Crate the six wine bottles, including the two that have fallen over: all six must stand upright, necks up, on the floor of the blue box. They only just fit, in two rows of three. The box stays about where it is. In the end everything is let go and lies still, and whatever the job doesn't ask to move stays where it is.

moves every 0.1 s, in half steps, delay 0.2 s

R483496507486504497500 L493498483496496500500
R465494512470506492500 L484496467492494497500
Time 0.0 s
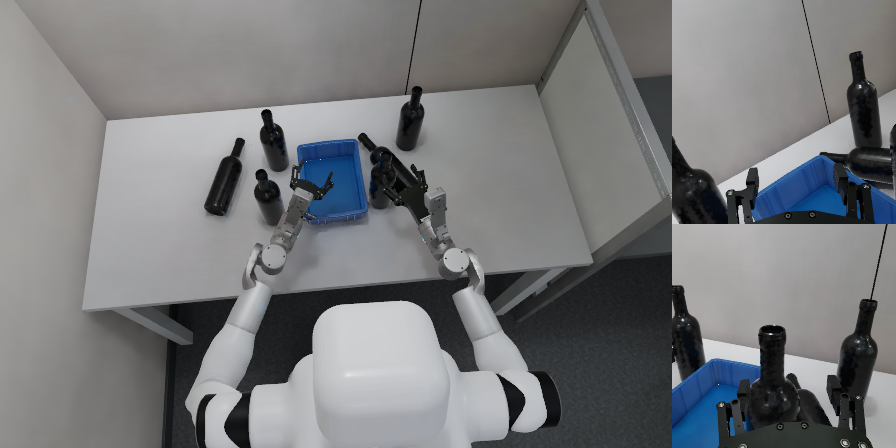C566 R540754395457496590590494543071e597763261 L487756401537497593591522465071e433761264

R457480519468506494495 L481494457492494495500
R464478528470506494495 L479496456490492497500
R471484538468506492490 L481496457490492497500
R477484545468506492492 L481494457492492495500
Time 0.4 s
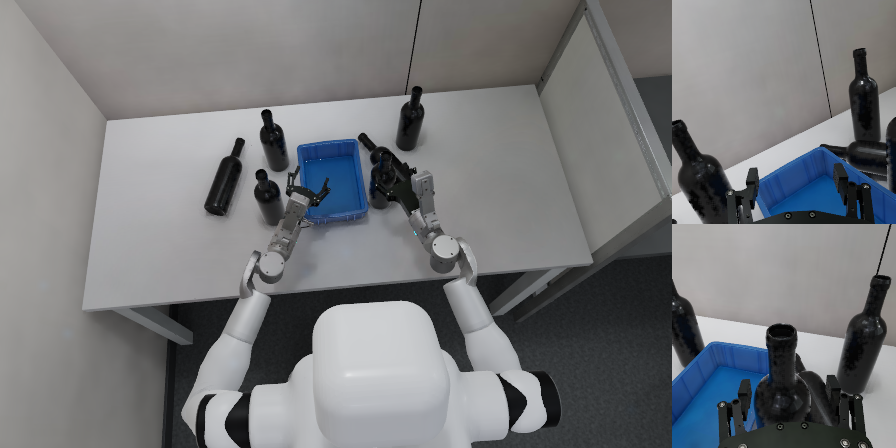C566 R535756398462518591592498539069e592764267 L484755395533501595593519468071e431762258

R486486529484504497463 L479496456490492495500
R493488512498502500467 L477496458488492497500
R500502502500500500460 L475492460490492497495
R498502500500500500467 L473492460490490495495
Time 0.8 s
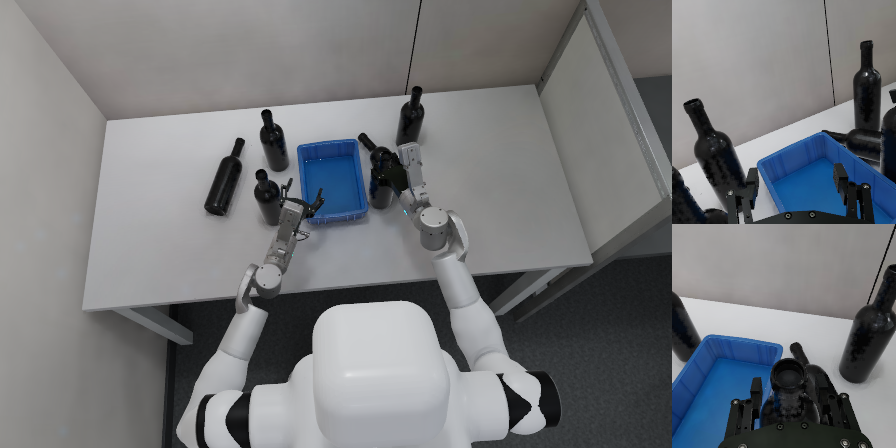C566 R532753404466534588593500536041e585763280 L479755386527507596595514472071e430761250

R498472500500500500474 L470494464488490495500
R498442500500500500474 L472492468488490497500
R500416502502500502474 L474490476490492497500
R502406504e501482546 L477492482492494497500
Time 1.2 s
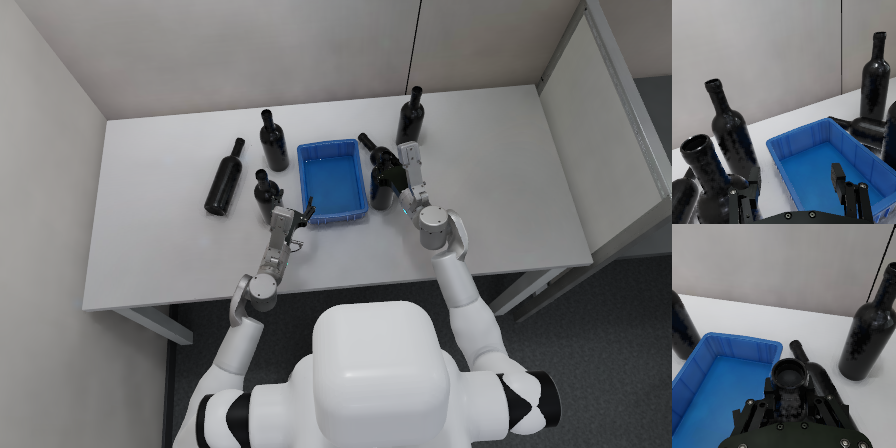C566 R531752404466536587593500536026e584763281 L474754379520515597597510478067e429761243

R502408504e503480548 L477494486494494498500
R502438504 L487496491
R489444519 L484496493496494498500
R478444533 L476494492492492497500
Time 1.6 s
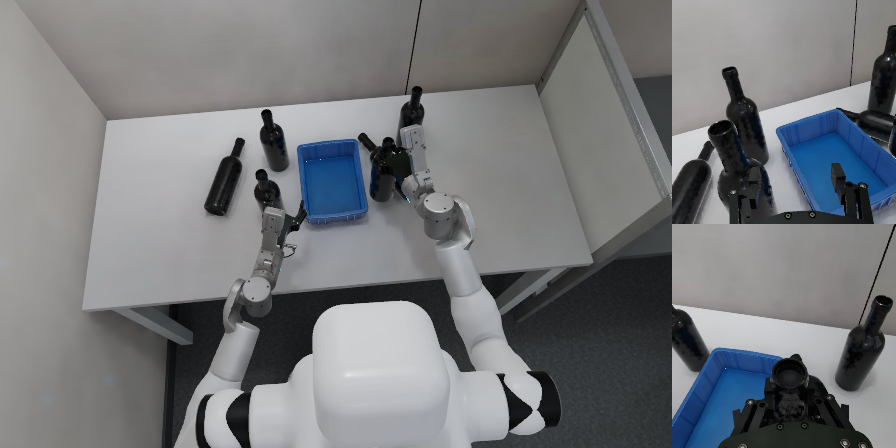C566 R531738404466536587593501536026e583760289 L469752376517520597598507482066e429760240

R476440534 L478492495492494497500
R467468542e497470548 L476490498494494498495
R460494553e503468546 L474490502494494498495
R458502559 L474488504494494498500
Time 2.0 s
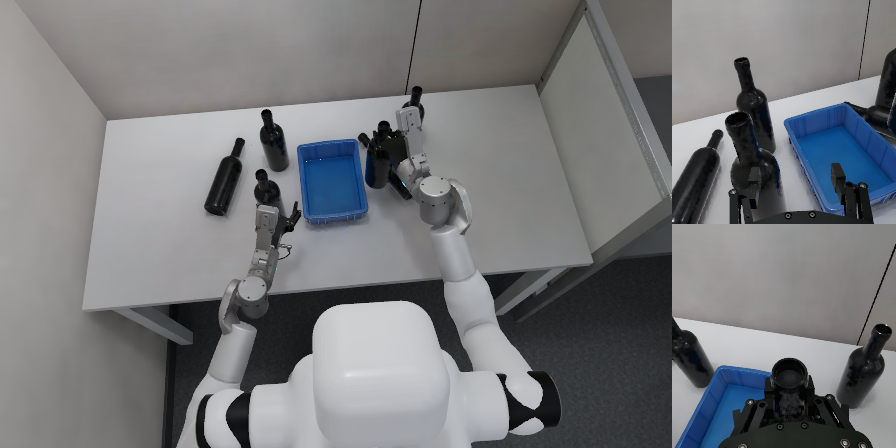C566 R527730410466535587593501536026e579756297 L465752374513525596599505486066e430761239

R475496536 L484490503
R471496536502498500490 L483490507498496498500
R463498550 L477492510494494498500
R454498553e489462541 L473490512494494498500
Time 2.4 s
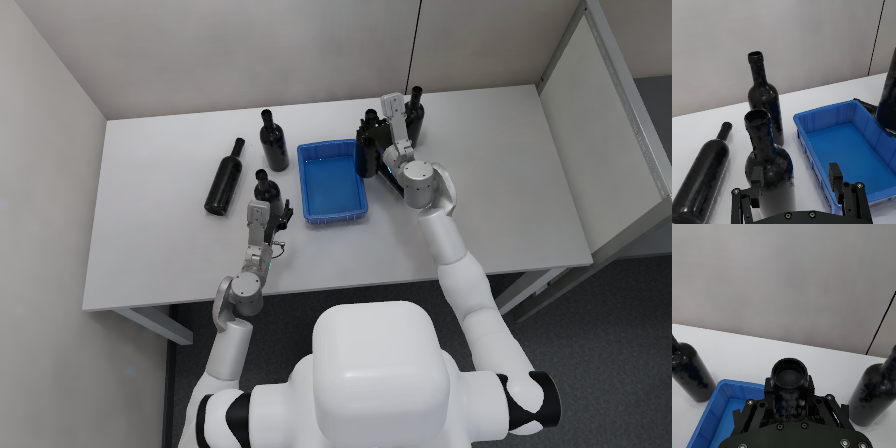C566 R521731419466535587593501536026e578750305 L461751375510528595599503489062e431761241

R469494536e500470532 L483492509
R476496524 L485494509498496498500
R473498518 L487496509
R465498514 L487494509498498498500
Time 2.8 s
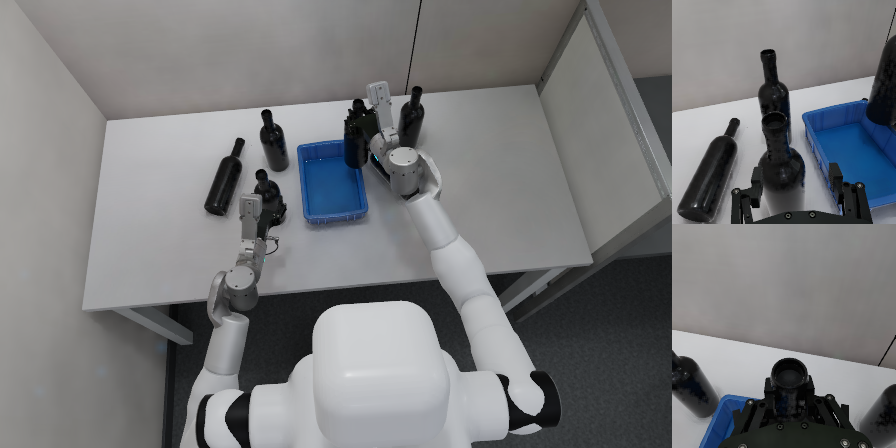C566 R514732427465535587593501537026e576745310 L457750376507531595600502492062e432762244

R473494512 L489498507
R479494511e503482514 L492498505498498500500
R481492509e507482515 L492498505
R487492509 L494496506
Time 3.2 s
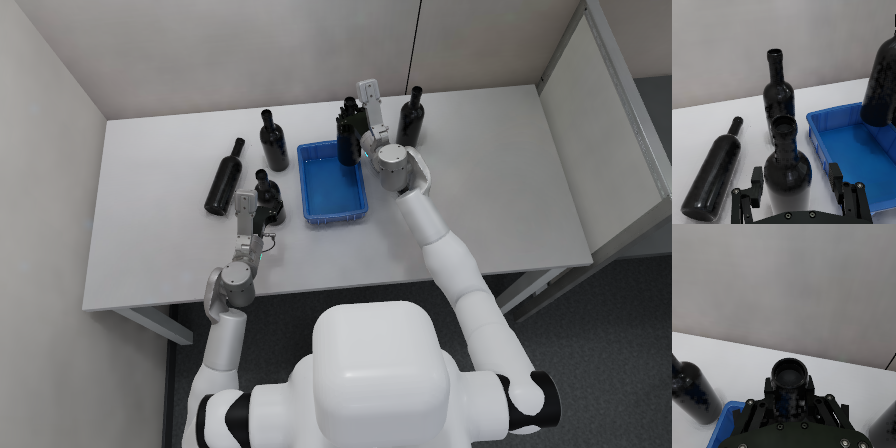C566 R509734429465535587593501537026e573743312 L455750378506533594600501493062e432762246

R487492509 L494498504
R485492507 L496500504498498498500
R485492507 L494500504
R490490505e505490508 L496498504e487494507
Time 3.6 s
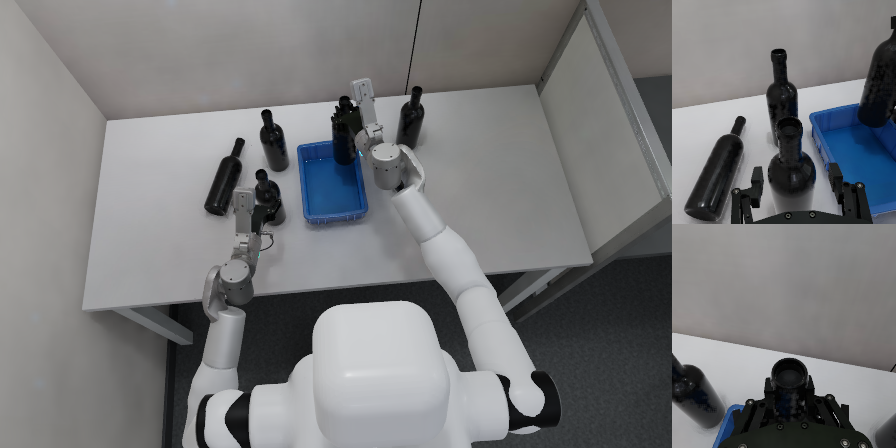C566 R506735431466535587593501537026e573741314 L453749378505534594600501494062e432762247

R494490502e510490507 Le484494505
R502488504
R502490502
R500488502
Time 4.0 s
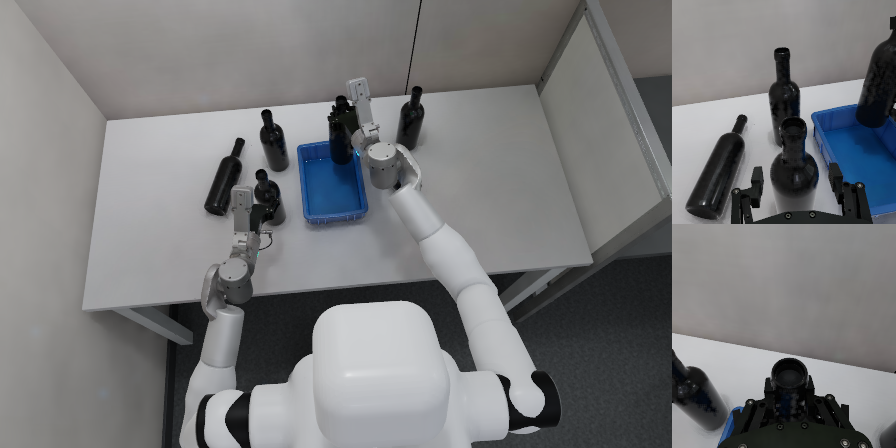C566 R504735431465535587593501537026e573740315 L453749379505534594600500495062e431762248

R500488502
R500490502
R500494500
hold
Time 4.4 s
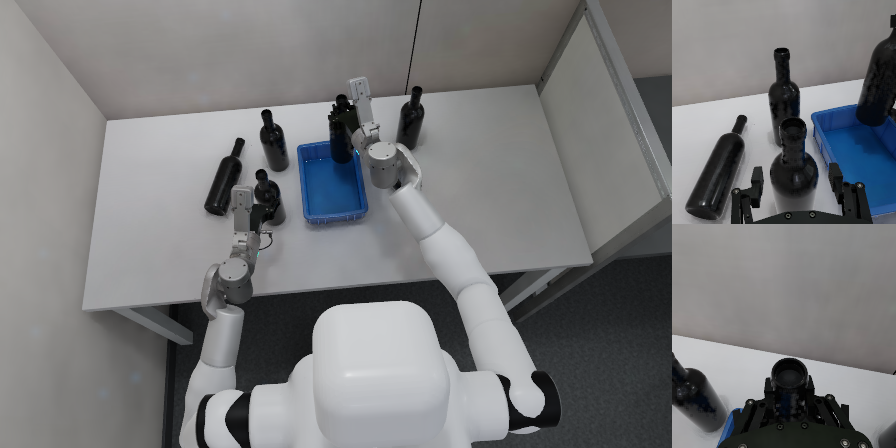C566 R504734432466535587593501537026e573739315 L453749379505534594600500495062e431762248

hold
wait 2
R500506502 L503506522
R498512502502500498490 L503514544
R498534502 L504518552500500500493
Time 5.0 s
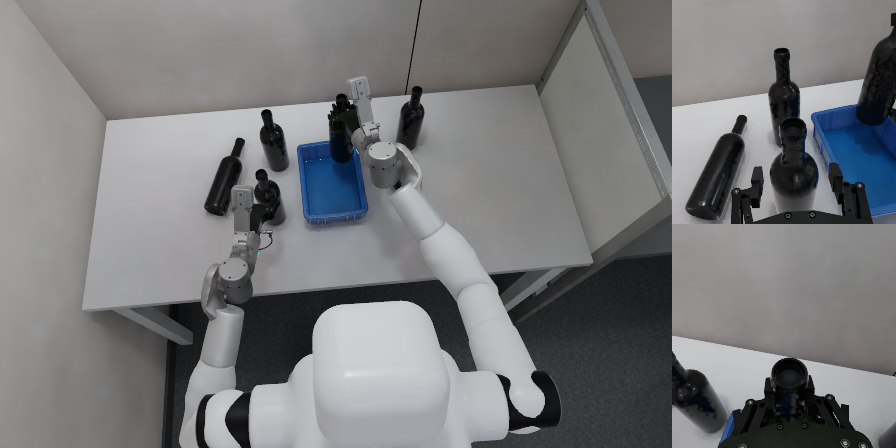C566 R504733432465534587593501537026e573740315 L453750380505534594600500495062e431762249

R498552500 L505518550500500500493
R502564498 L503512540500500500484
R502564498e517508493 L504508530500500500487
R500562498e516506495 L503504516500500500460
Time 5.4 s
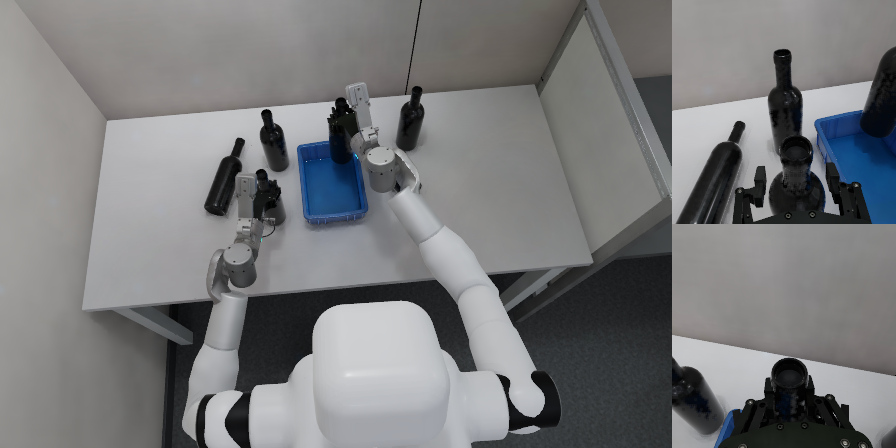C566 R504739432466533588593500537026e574741314 L453753389505534594600500495055e431762256

R502558500 L504502506500502500460
R500544500 L502500502500502500465
R502538498 L502500500500500500474
R500522498 L502480500500500500474
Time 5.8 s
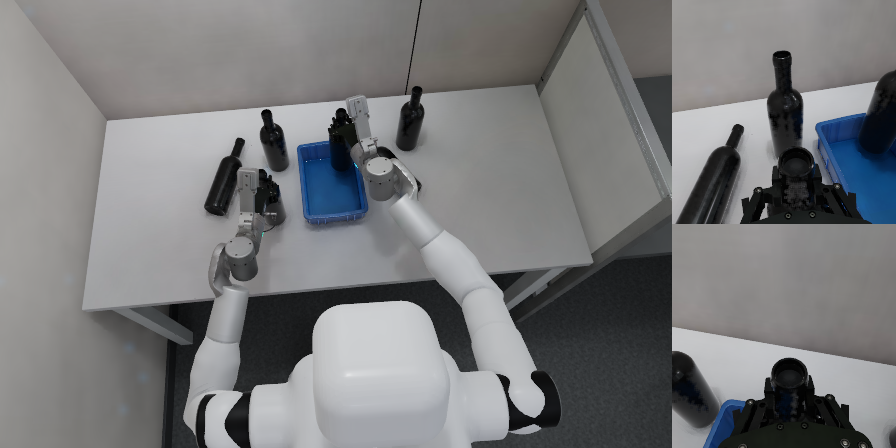C566 R504749432466533588593500537026e576742313 L453754392505534594600500495027e432762259

R500516498 L502462500500500500474
R500510500500500500523 L504434504
R500508500498500500523e510494505 L503414508504502498490
R500508498498498500520e512492505 L503428508
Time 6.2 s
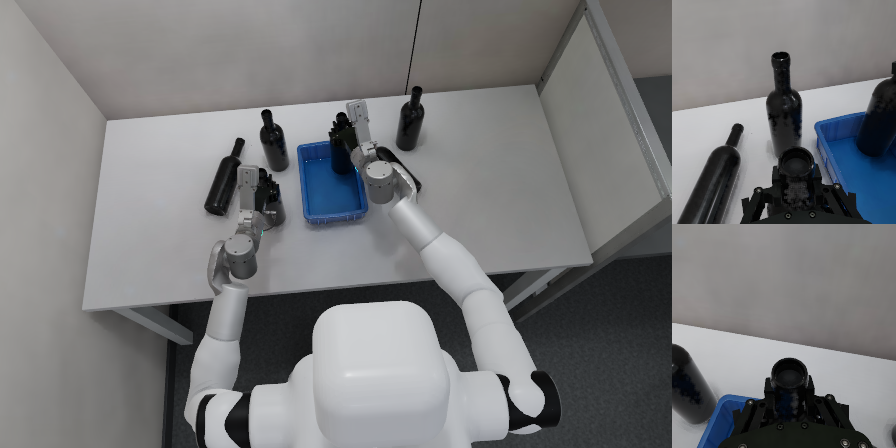C566 R504752432466533588593500536027e576743312 L454751392505536593600501495027e432761261

R511502479500500498509 L509432517
R517496457498500498505 L518432523502504500490e496482560
R515498463 L518438523504504500490e487480549
R532496468498502500505 L518460533
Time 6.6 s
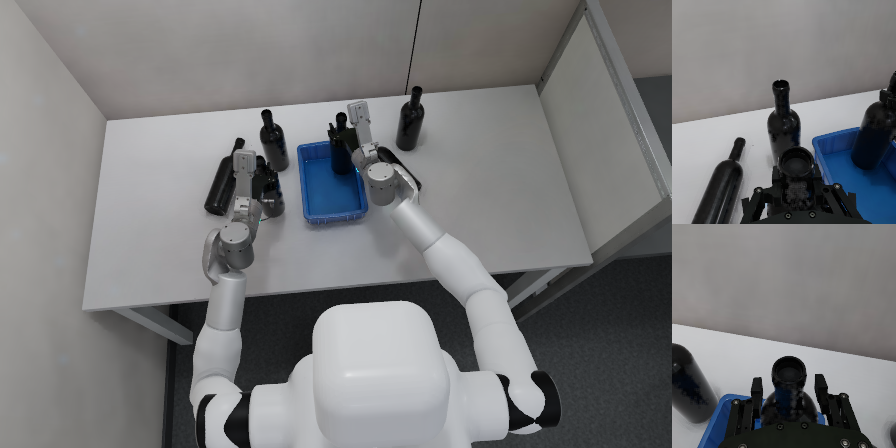C566 R505751430466533588593500537050e579743312 L456739394507536593600500493027e433760269

R551498463498504500505 L531478546502502500490
R548500467 L535480542
R553504490498504500500 L529482542
R564508508498506500500 L531488544502502500490e495478540
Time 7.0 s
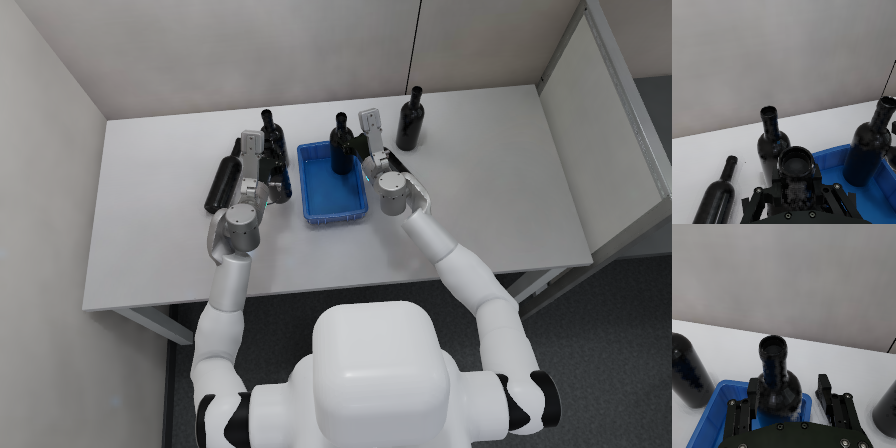C566 R512748423467533589594500535055e585747307 L460733401508535593600500492027e434757279

R575508517496508500500 L535490546e491474540
R545508509496506500500 L516490529
R543508515498504500500 L520490529502502500490
R553510522498504500500 L527492538
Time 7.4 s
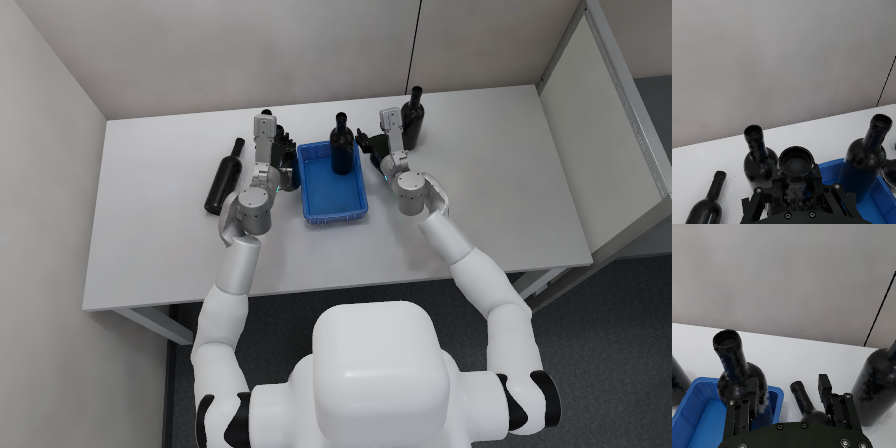C566 R524748424471533590595500531056e592747305 L466732409509535593600501491027e435753287

R574510533498510500500 L535490544502504498490
R547504521498506500500 L524490530
R545506521498504500500 L522490532
R556506530498506500500 L529492540e506476532
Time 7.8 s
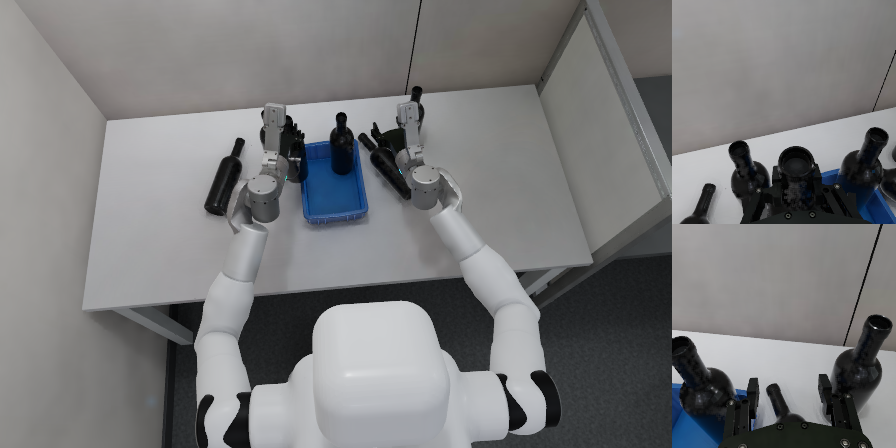C566 R535748429475533591596500527056e595746305 L471733416510535593599500489027e437750293

R568506535498508500500 L535490542502504500490e506472534
R545504523 L520488529
R537506519498504502500 L518494523
R535506518498506502500 L525498520
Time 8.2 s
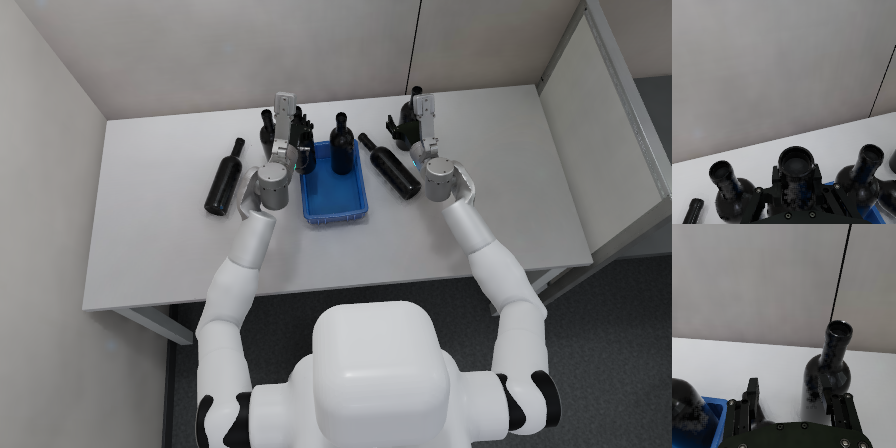C566 R544748434478533592597500524056e598744306 L476733423511536593599500488027e438746298

R535506518 L525498518
R527504516 L517494513
R525504512498502500500 L515494511
R521504509 L513494509
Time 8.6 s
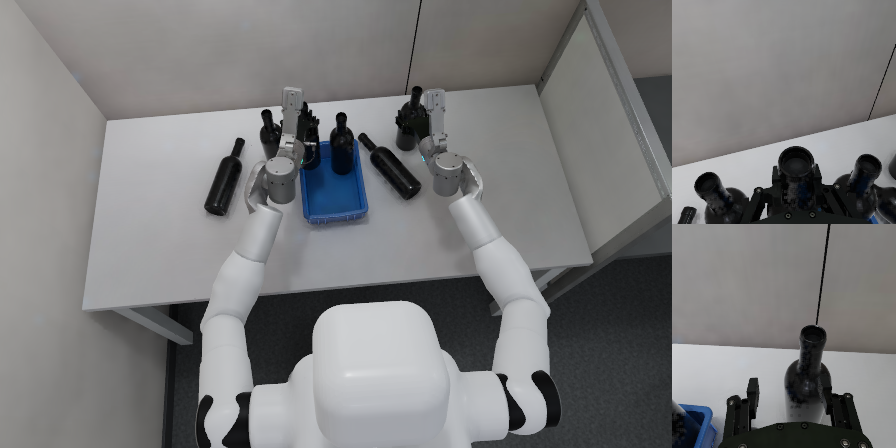C566 R551748438480534592598500521056e599742307 L479734427511536593599501488027e441745301

R515506509498502500500 L511494509
R516506507 L509492509
R516504507500502500500 L511492509502502498490
R518504507 L511492509
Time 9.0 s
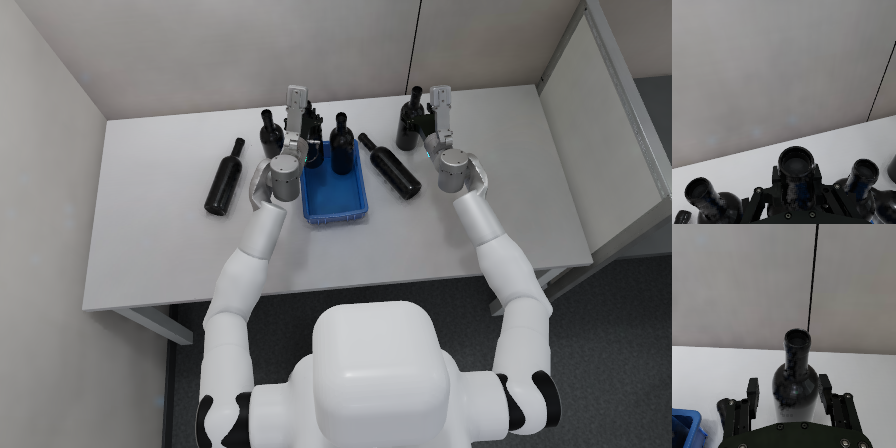C566 R554748440481534592598500520056e600741308 L481735429511536593599501488027e442744302

R512504505 L508492507
R508504503 L506492502
R504504500 L504490500
R504506500 L502490500
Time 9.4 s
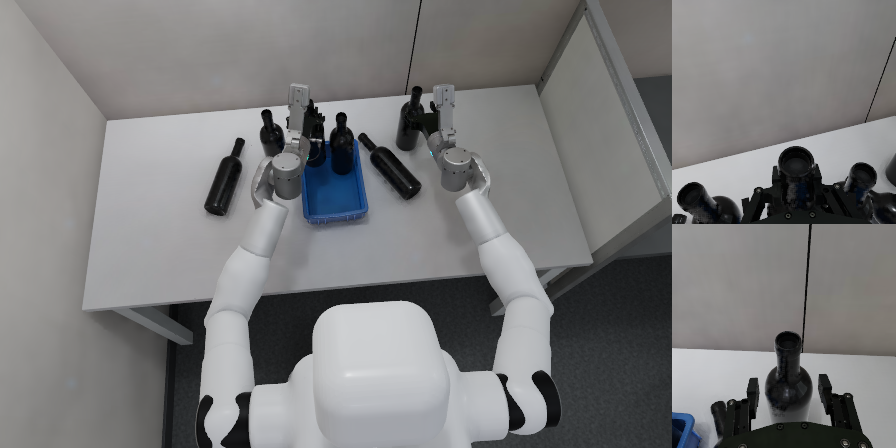C566 R556748441482533592598500519056e600741308 L483735430512536593599500487027e443743302

R502506500 L502490500
R502506500 L502490500
L502490500
L502494500
L502496500
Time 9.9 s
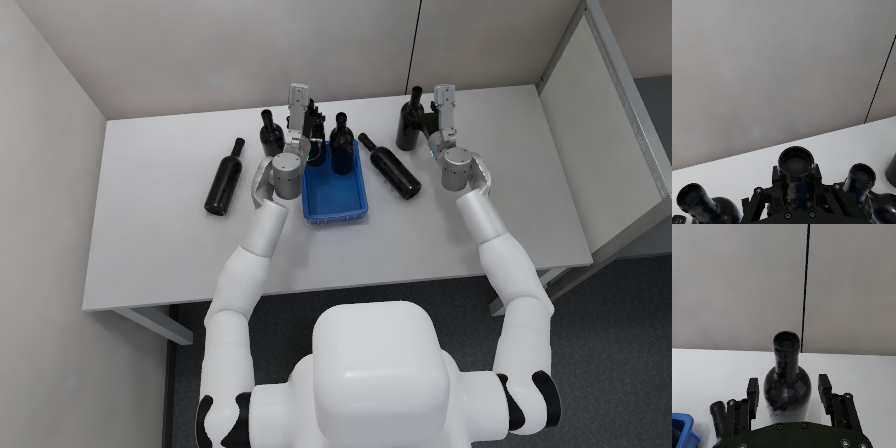C566 R557748441482534592598500519056e600741308 L483735430512535593599500487027e443743302

hold
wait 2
R497508522 L500506500
R493516544 L502512500
R488518551 L500534500
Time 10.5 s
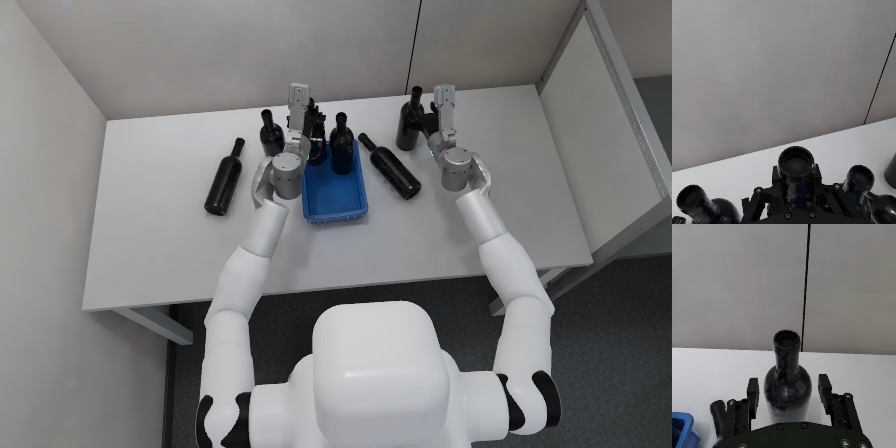C566 R557749442482534592598500519056e600740309 L483734430512534593599500487027e443744302

R489516549 L500554500
R491512538498502500487 L496566498
R492510528498502500487 L496568498
R495504514500500500460 L496566498
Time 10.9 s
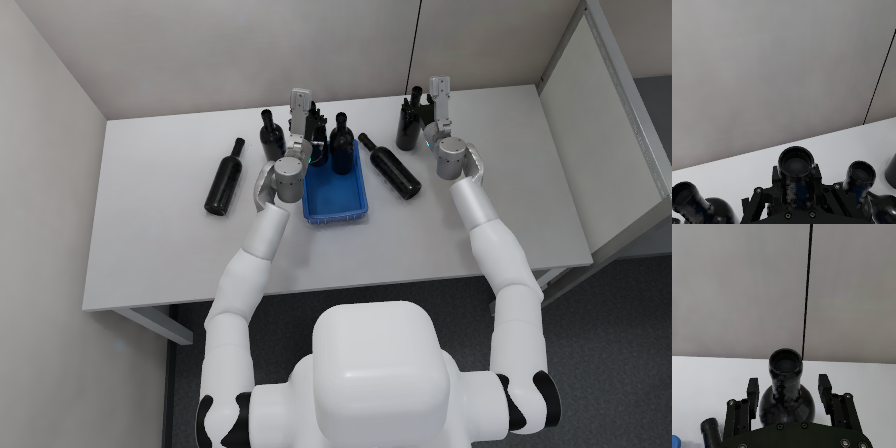C566 R555753451482534592598500519054e594736314 L484739430513533593599500486027e443745301

R496502506500500500460 L496564498
R496502502500500500466 L496550498
R496502500500498500474 L496540498
R496474498500498500474 L498526500
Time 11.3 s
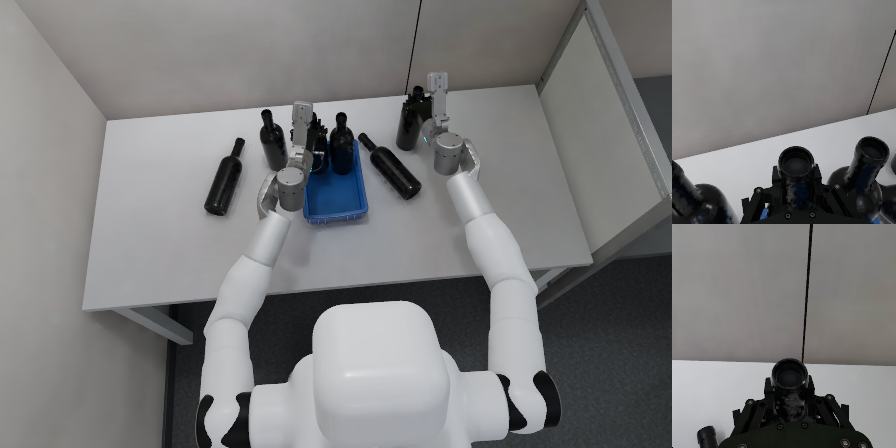C566 R555753454483534592598501518026e591734317 L484749430513534593599500486027e442747298

R494446496500498500474 L496520500
R490420495502496500490 L496512498500500502524
R486406495504496500490 L498510498500500502524
R488412493504496502490 L498510498498500502521
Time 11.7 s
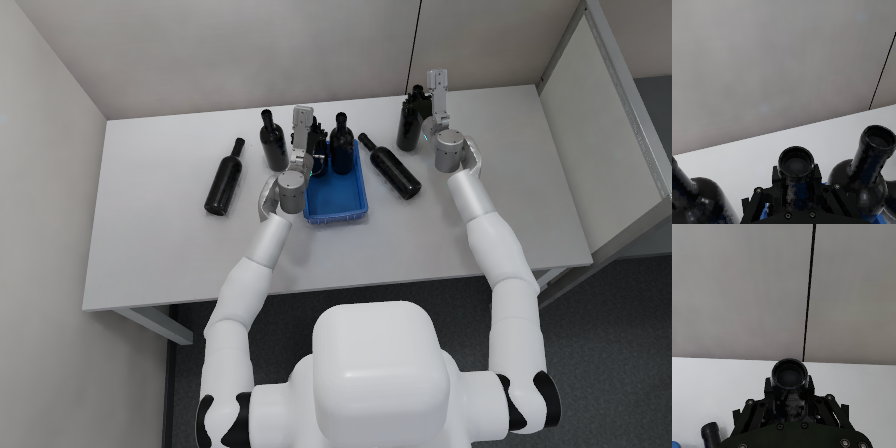C566 R554749453482536591598500519026e592733317 L483752430513534593599500487027e442748298

R474428476504494502490 L499512492496500502507
R463442461504494500490 L497508486
R455454457504494500490 L497502484
R453472455502494502490 L492500473500500500505
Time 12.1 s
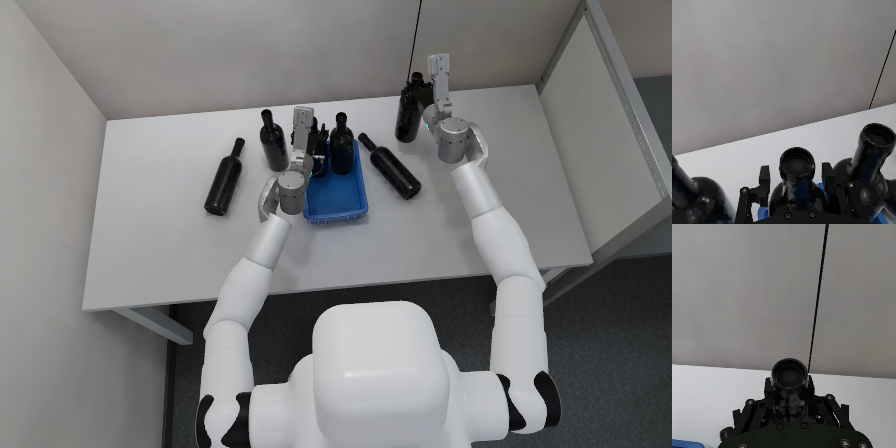C566 R550735449479535591597500522026e594731317 L484752429513534593599501486049e442748297

R449484450502494502490 L488496463500500500505
R445492448502494502490 L487496459
R444492446502494502490 L481496461
R446492446502494502490 L471498462498498500500
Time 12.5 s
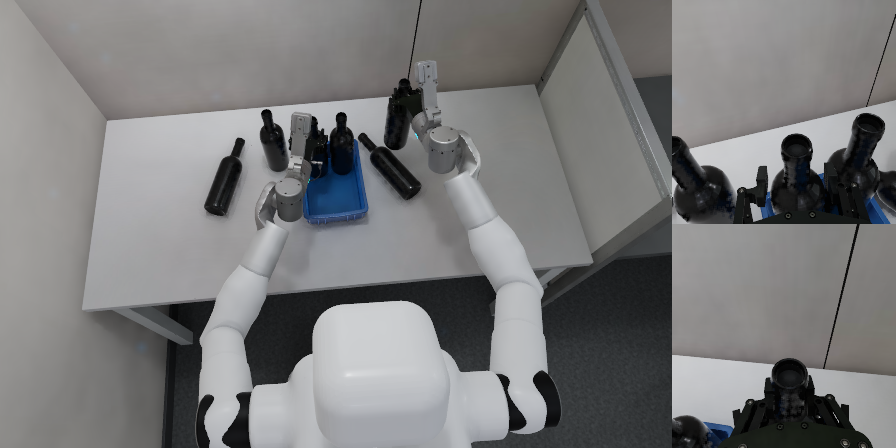C566 R541732440476535591597500526026e594735315 L482750424513533593599501486054e439750293

R446492446502494502490 L462500463
R448492446502494502490e475530482 L456502473500496500500
R446492446e473530482 L445506482
R447492448500496502490 L441506486498496502500
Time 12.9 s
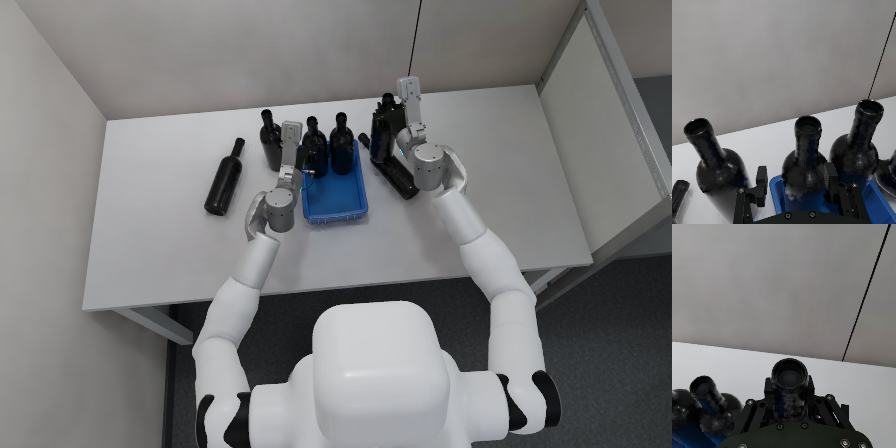C566 R531732429473535590596500529026e592741311 L477748417512534593599500487054e435753288

R448492446500494500490 L442504502498494502505
R447494448502494500490 L447504514498494500505
R451494453502494502490 L453506519
R464496465 L463502516
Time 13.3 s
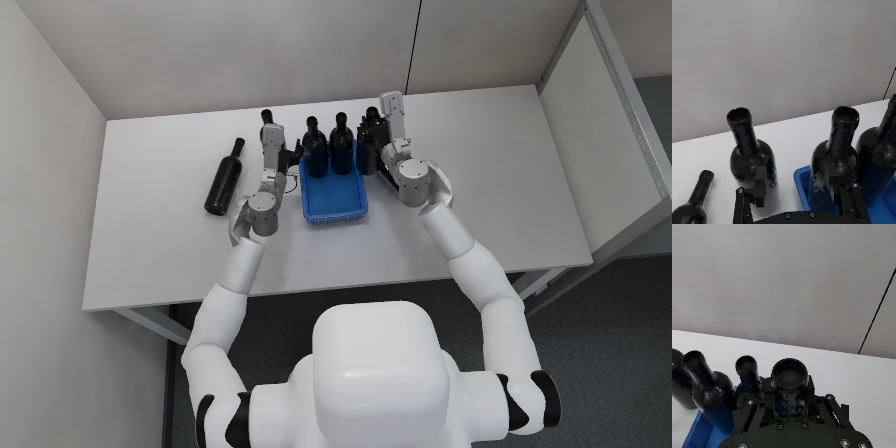C566 R521732419470535589595500532026e587746308 L466749416509534594600500490057e430752285

R469498484 L469504516
R468500496502496500490 L471504518500496500500
R470500500e495492510 L473504518
R478496501 L479502515
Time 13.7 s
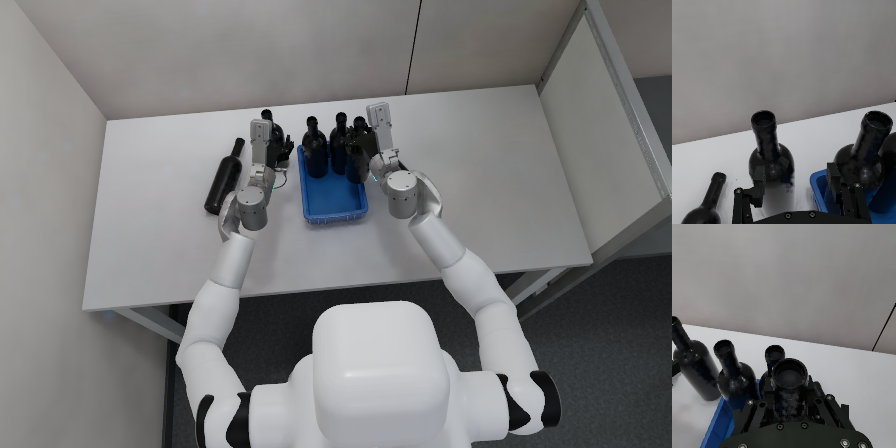C566 R514732414468535588594500534026e584748307 L460749419508534594600500491058e428751286

R484496501 L483502511
R484496501502498502490 L481502509
R484494501 L483504509
R484494501 L483504509
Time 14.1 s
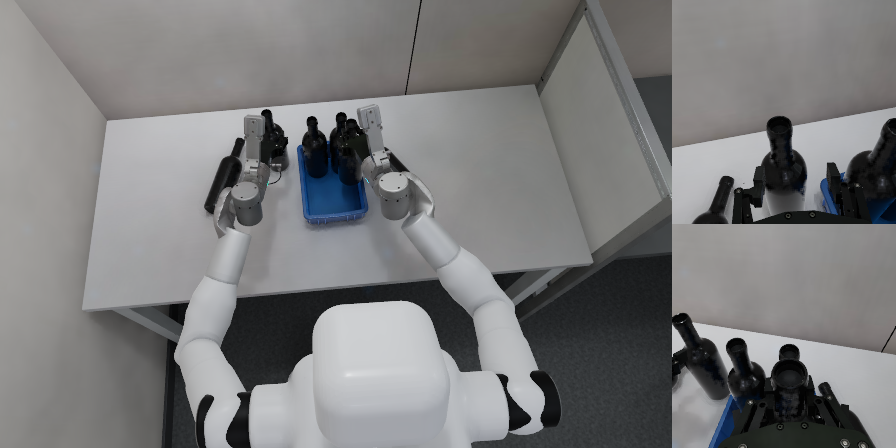C566 R510734413467535588593500536026e583747307 L456749422507534594600500493058e427749287

R482494501 L483504509
R490492501502498500490 L488504505
R496490502e505492508 L494502502
R500490502 L496504500
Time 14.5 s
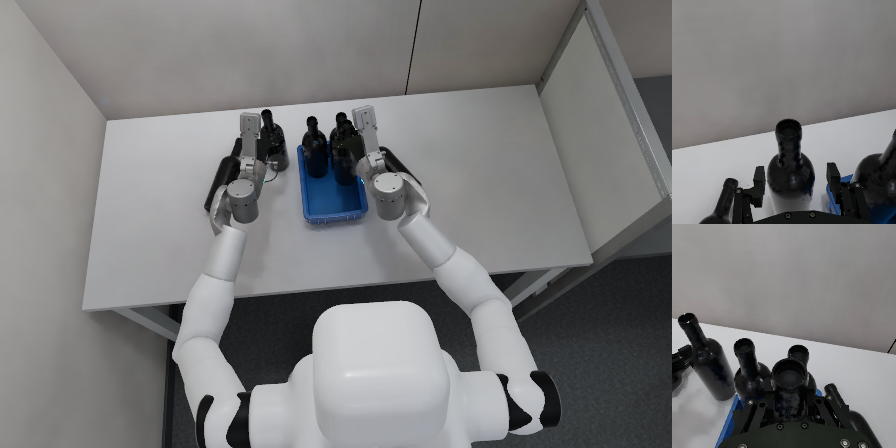C566 R507734413466535587593500536026e582747308 L454749423507534594600500493058e427748288

R500492502 L496504500
R500492502 L496504500
R500492502 L498504500
R500492502 L498504500
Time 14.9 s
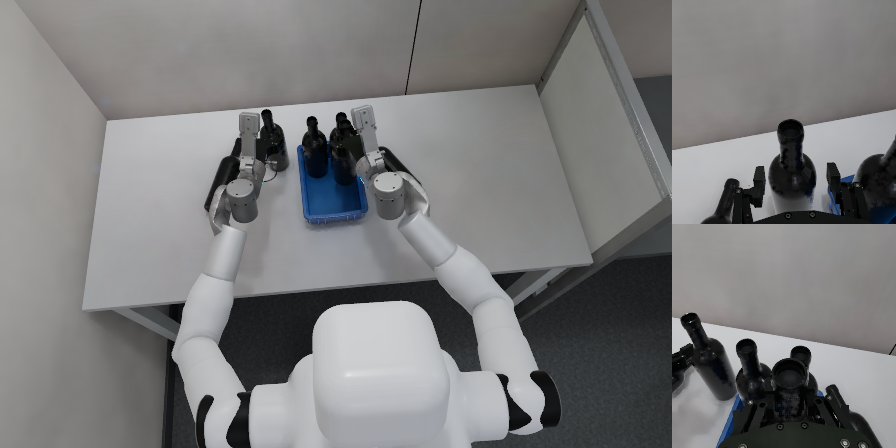C566 R506734413465535587593500537026e583746308 L454749424507534594600500493058e427748288

R500494500
hold
hold
hold
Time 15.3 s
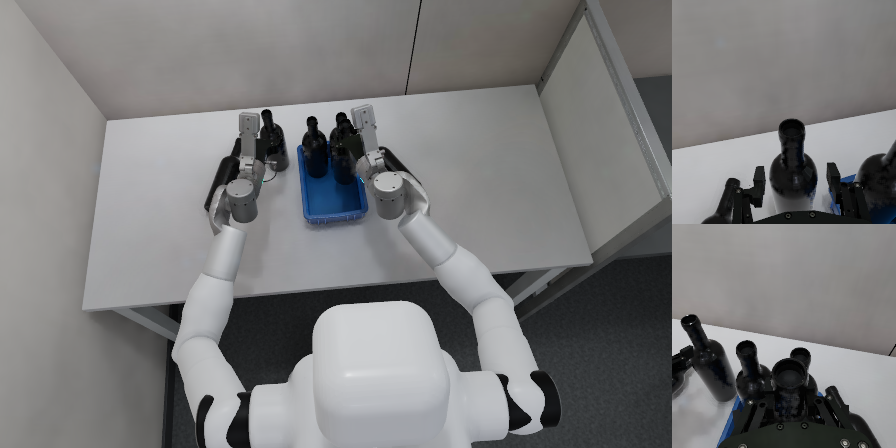C566 R506734414465534587593500537026e583746309 L453749424507534594600500493058e427748288

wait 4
R500506502 L501508522
R500512502 L503516544
R500534502 L506514553
R500554502 L507512551
R500566500 L505508540500498500485
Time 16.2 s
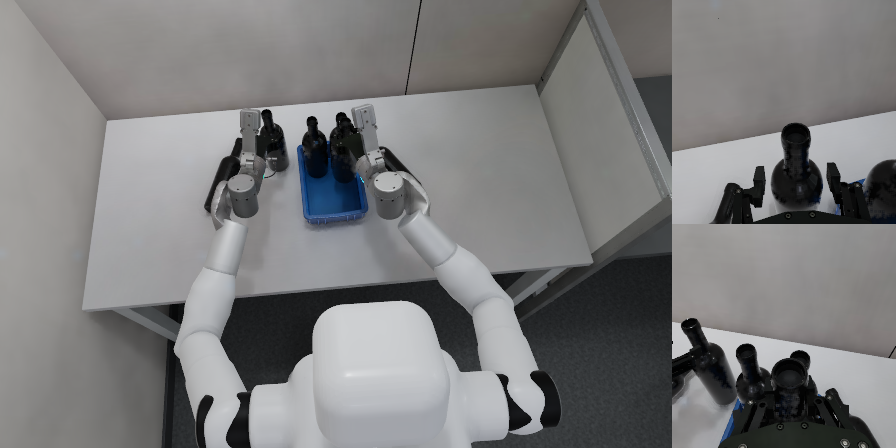C566 R506734414465533588593500537026e583746308 L453752429506534594600500493058e428747291

R500566500 L506506530500498500485
R500564500 L507500517500500500460
R502560500 L503498508500500500460
R500548500 L504496502502500500465
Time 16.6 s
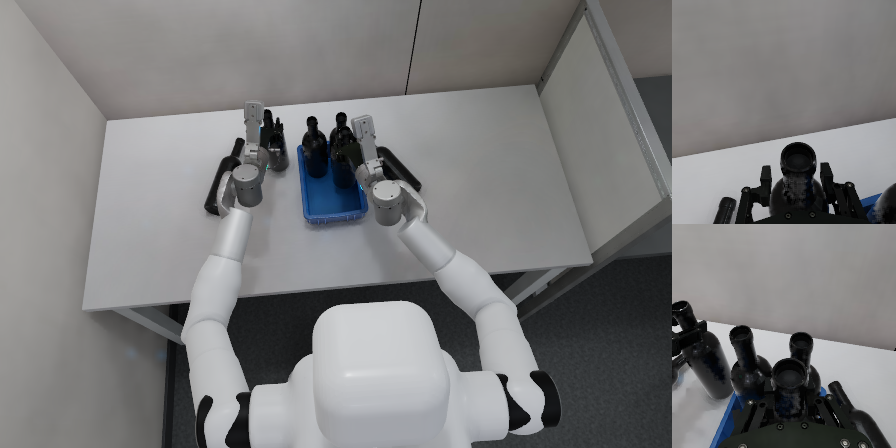C566 R506744415465533588593500537026e584748306 L453754436505535594600500494041e432744297

R500538500 L504496502500500500474
R500524500 L504478500500502498474
R502518498 L504462500500502498474
R502512498500500498540 L504436500
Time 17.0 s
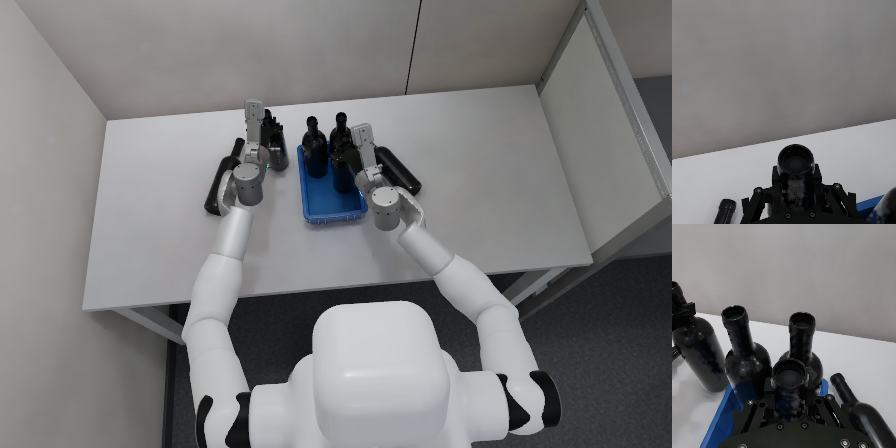C566 R506751415465533588593500537026e585750304 L454754436505535594600501494027e432743298

R500510498500500498540 L504414500
R508502476498500498539 L508406495506502500490
R517496455496500498519 L511406489506504500490
R512502465496500498506 L509436493
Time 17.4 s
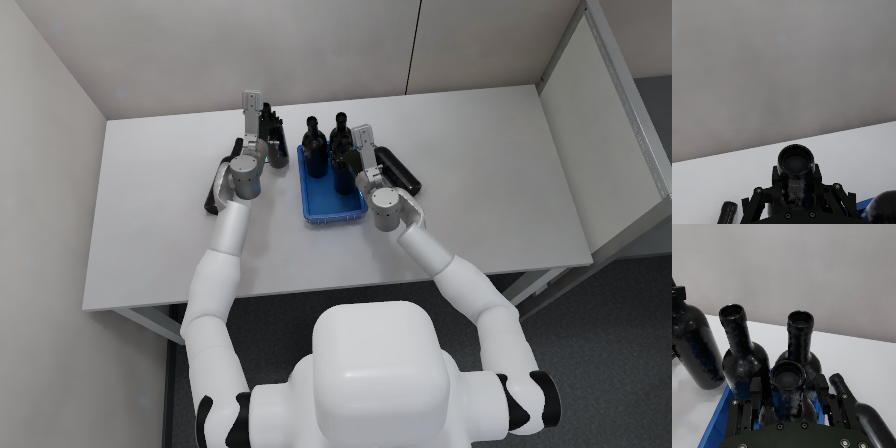C566 R507751415466532588593500536058e586750304 L455745436506536593600500493027e431742299

R528518468490496495500 L515452479
R549530461483494491500 L523462459
R548526471487496491500 L524464466502504498490
R543534487485494491500 L524476466
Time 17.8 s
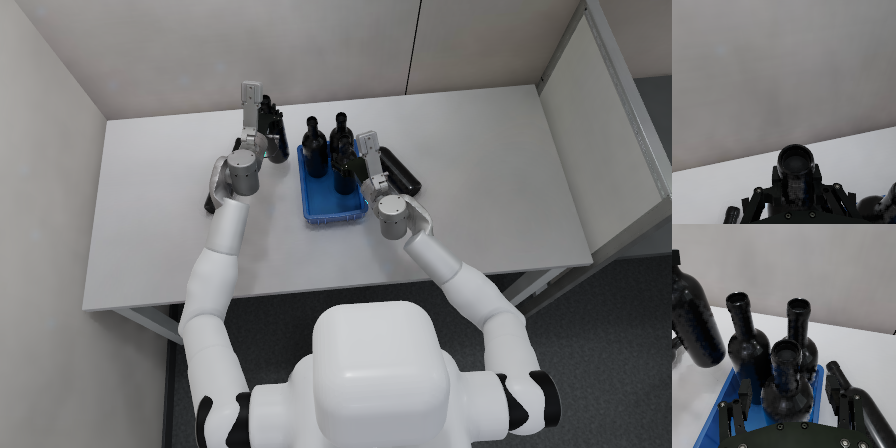C566 R511750407465537586593499538069e590751301 L457735432507535593600501492027e430741299

R551552493475490486500 L527486456
R556546502477494486500 L527490458
R555542514479494487500 L533490456502504498490
R553552520475490486500 L533490452
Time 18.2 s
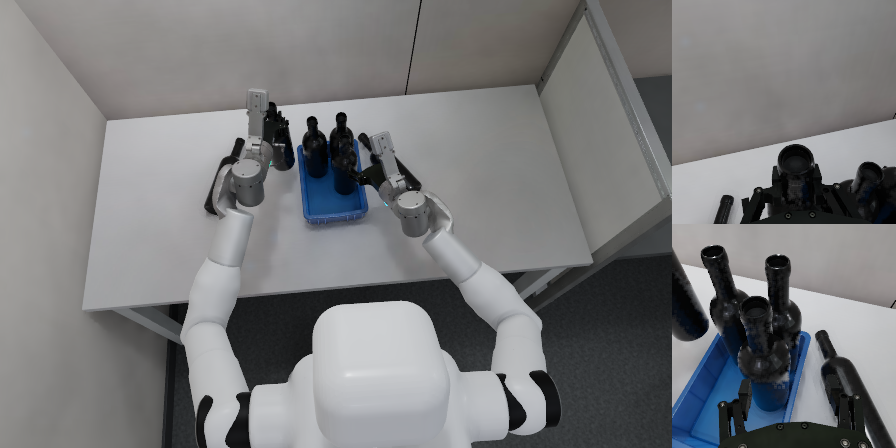C566 R520756404464550579590498543069e597749300 L461732424508536593600501491027e431745296

R551542523479494487500 L531490460
R544540529479494487500 L535492462
R544546535475492486500e519432551 L539490461504502498490e501514482
R547540539477494486500e519428549 L541492463e497508486
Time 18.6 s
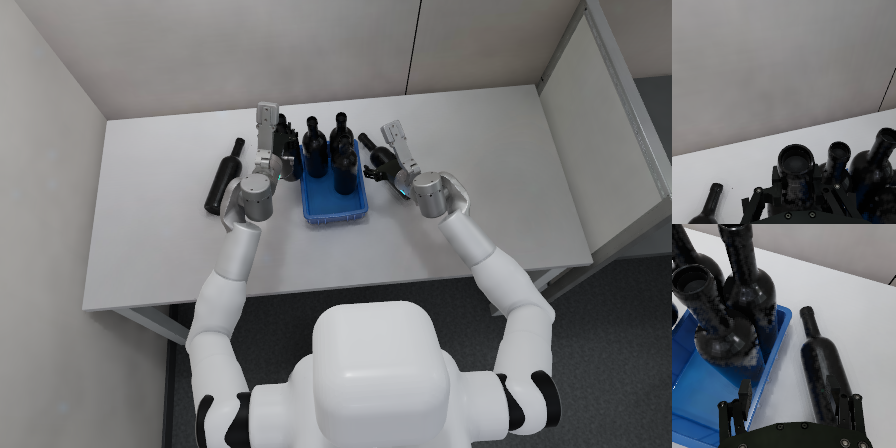C566 R529763409464563569587498548069e602742305 L467732415509536593599501490027e433749291

R547538543479494485500 L542492473502504500490
R539544539477494484500 L546492479
R538540535479496487500 L549492481
R525526522487498491500 L531492488
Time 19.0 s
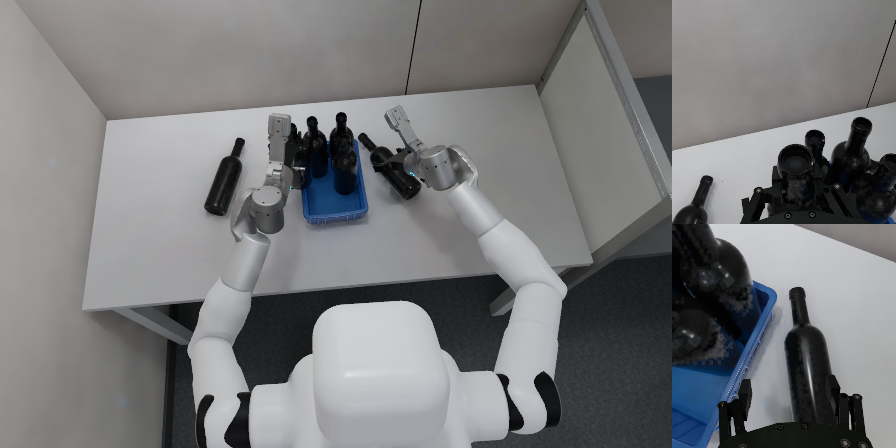C566 R536770416466576556584499554069e603730314 L475732409510535593599501489027e434751289

R519528513489498491500e488460523 L522496501e495492508
R509536509486496493500e482460525 L519498511e491488513
R513532511489496491500 L517496515502502502490
R511528509490498493500 L513494513
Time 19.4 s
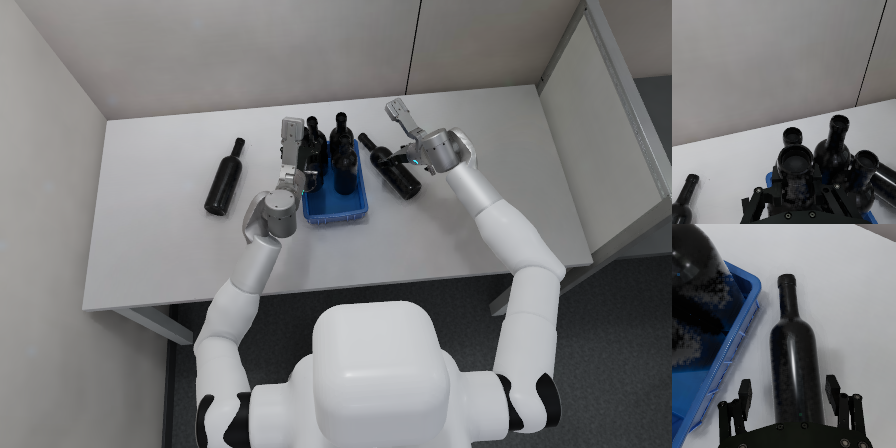C566 R539775421468582547582499557069e599721321 L481733408512535593599500488027e436752290

R510524505492500495500 L511492511
R510522503492500495500 L511492509
R510522503492500495500 L511492509
R510522505492500495500 L511492509
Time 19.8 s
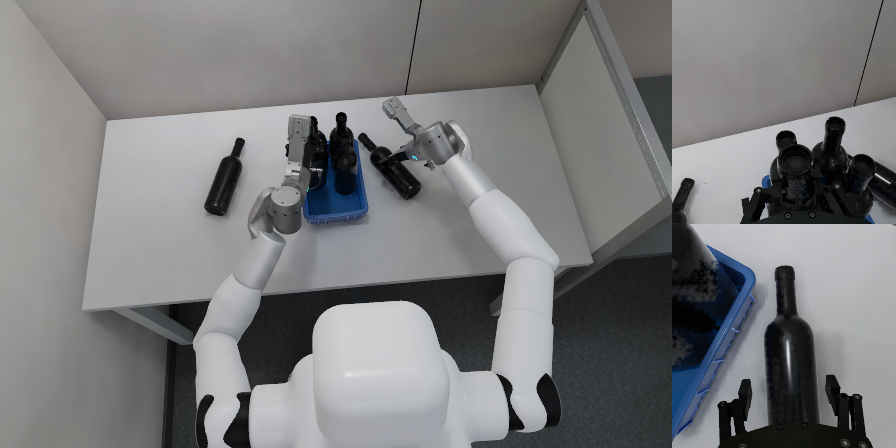C566 R540779423470586542581500559069e594717324 L483734410512536593599501487027e436750292

R510522503492500495500 L511492509
R510514501 L508490505e492492505
R508510499e500488504 L504490502e490494503
R508508499 L498488502
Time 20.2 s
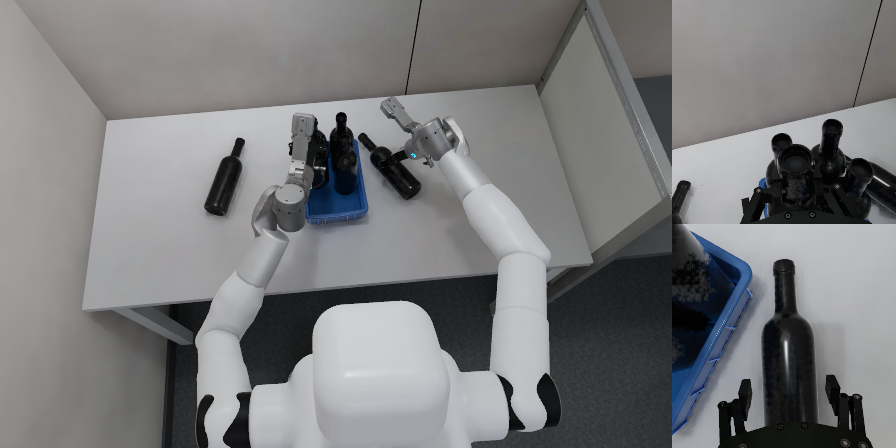C566 R540782424471588538580500559069e590714326 L485735411512536593599501487027e437750293

R514508499 L500488502
R512508499 L500490502
R510508497 L500490502
R506508496 L500492502
